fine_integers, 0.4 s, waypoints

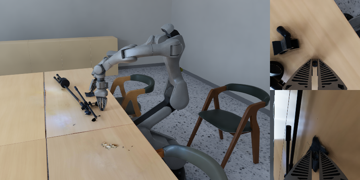R 431 -457 38, 54 45 -71, -55 -45 -70, 20. L 363 -52 15, 0 0 -100, -87 50 0, 17. Base. Camera 492 1762 831, -20 -92 -34, -98 21 0
43064,-45723,3762,-21752,10206,-4177,2047,36294,-5209,1492,15782,-27155,8,1657,0,0,0

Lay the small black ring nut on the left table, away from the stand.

43079,-45726,3775,-21734,10224,-4198,2160,35953,-4716,4673,15682,-27210,4,1264,1,-6,6
